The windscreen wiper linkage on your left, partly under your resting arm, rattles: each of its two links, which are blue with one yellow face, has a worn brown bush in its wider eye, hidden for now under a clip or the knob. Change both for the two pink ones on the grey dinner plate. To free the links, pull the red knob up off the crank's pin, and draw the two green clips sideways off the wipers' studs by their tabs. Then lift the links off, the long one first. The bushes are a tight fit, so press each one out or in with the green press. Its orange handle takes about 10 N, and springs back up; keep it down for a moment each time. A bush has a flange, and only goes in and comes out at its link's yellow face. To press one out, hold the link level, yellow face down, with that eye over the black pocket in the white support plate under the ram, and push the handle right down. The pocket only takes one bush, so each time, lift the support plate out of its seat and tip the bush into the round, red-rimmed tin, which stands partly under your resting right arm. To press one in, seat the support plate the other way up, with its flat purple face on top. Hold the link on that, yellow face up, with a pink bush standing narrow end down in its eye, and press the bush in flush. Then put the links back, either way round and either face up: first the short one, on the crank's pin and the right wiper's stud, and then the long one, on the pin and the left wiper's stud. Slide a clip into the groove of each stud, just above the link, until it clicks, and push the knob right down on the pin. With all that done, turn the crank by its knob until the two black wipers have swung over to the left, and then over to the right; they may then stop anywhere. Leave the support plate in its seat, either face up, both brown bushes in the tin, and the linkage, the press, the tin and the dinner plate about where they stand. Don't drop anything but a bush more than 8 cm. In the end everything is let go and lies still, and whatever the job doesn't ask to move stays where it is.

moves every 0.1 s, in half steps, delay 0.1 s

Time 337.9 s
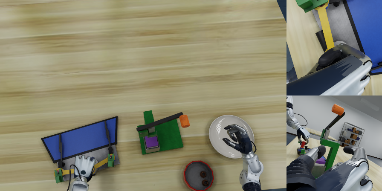C564 R568702312405473512521467592029e584706250 L443733289484598508509494599025e435664241

L496506498
L500500500500500500490
hold
L500498498
hold
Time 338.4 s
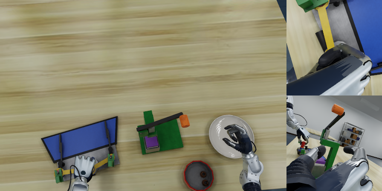C564 R568702312405473512521467592029e584706250 L443734289484598508509493599025e435664242

hold
hold
hold
L502498500
L508496502
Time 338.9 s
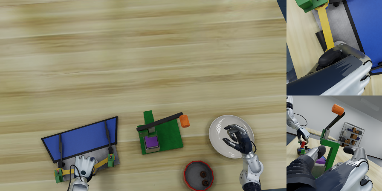C564 R568702312405473512521467592029e584706250 L443734289484598508510493599025e435664241

L514496501
L512496501
L516498505
L518500507
L518500507
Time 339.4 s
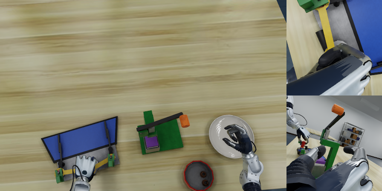C564 R568702312405473512521467592029e584706250 L444733289482598508508493599025e435664242

L517498509
L513498509
L513498513
L511498515
L509498518e500506504
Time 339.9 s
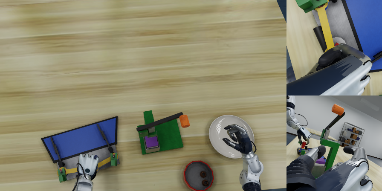C564 R568702312405473512521467592029e584706250 L446733291483598508509494599025e436664246

L505498520e498508502
L503496522
L499494524
L499494520
L495496518
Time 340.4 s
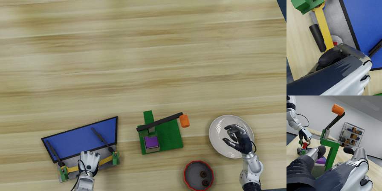C564 R568702312405473512521467592029e584706250 L447734293484598507509495599025e436664247

L491496519
L487496519
L483496515
L479496513
L477496513
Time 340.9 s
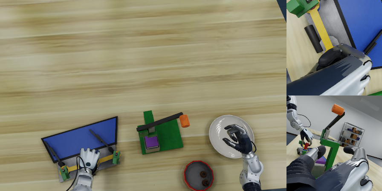C564 R568702312405473512521467592029e584706250 L446734295486599508511494599025e436664247

L473496512
L468496510502494504490e493506486
L468496508502494504490e493506484
L466494506502494504490
L464496504500492506490
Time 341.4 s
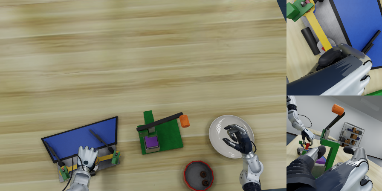C564 R568702312405473512521467592029e584706250 L445733297487599509513493599025e436665246

L466498500500492506490
L466500496498492506490
L465502492498492504490
L467504490498492502490
L469506486496492502490
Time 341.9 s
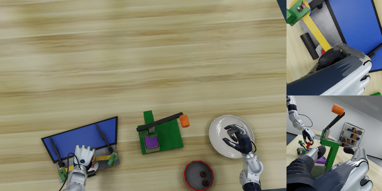C564 R568702312405473512521467592029e584706250 L441732298486598511512491599025e435665245

L473506483496494502490
L475508481496494502490
L479508479494494502490
L481508477494496502490
L483510475494496502490
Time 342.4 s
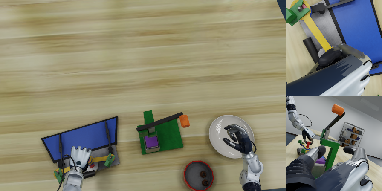C564 R568702312405473512521467592029e584706250 L438732297485598512511490599025e435665243

L489510475494496500490
L495510474494496500490
L496510472494496500490
L497510476494496500490
L499510478494496500490
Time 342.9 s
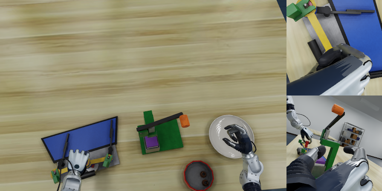C564 R568702312405473512521467592029e584706250 L437732294484598512511490599025e434665240

L503510478494496500490
L503510480494498500490
L501510484494498498490
L501510488494498498490
L501510488494498498490
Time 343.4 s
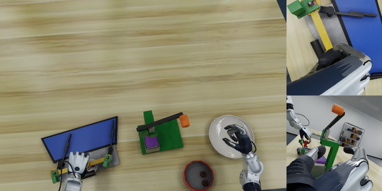C564 R568702312405473512521467592029e584706250 L437732293483598512510490599025e434665239

L501510488494498498490
L501510488494498496490
L501508490494498496490
L500506494
L498502496
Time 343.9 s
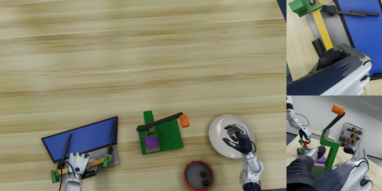C564 R568702312405473512521467592029e584706250 L437733291484598509510492599025e434665239

hold
hold
L496498502
hold
L498498502502500502524
L500498502500500502524
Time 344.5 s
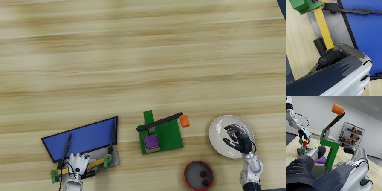C564 R568702312405473512521467592029e584706250 L438733291485598508509493599025e434665239

L500498502500500502518
L500498504502500500505
L500496504
L500496504
hold
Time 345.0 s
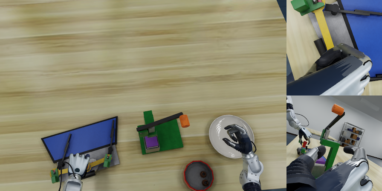C564 R568702312405473512521467592029e584706250 L437733291484598508509493599041e434665237

L502478502
L502456502
L500440496
L503438490498506502500
L499434476498508502500
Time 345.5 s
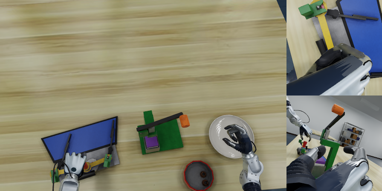C564 R568702312405473512521467592029e584706250 L435725290484598508506493600041e434665228

L496428468500508502500
L501452478500508502500
L508476494500508502500
L508496502498506502500
hold
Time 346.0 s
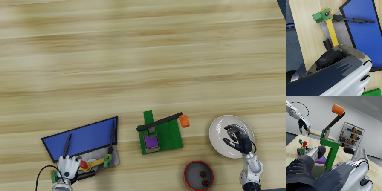C564 R568702312405473512521467592029e584706250 L435716286485598509508492599041e436665217

hold
hold
hold
hold
hold
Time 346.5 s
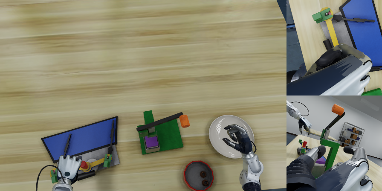C564 R568702312405473512521467592029e584706250 L435716286484598509509493599041e436665217

hold
hold
hold
hold
hold
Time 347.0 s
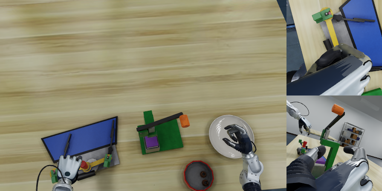C564 R568702312405473512521467592029e584706250 L435716286484598509509493599041e436665217

hold
hold
hold
hold
hold
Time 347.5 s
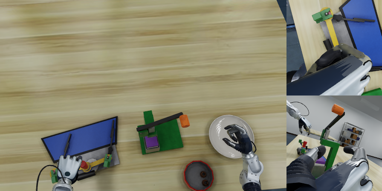C564 R568702312405473512521467592029e584706250 L435716286484598509509493599041e436665217

done
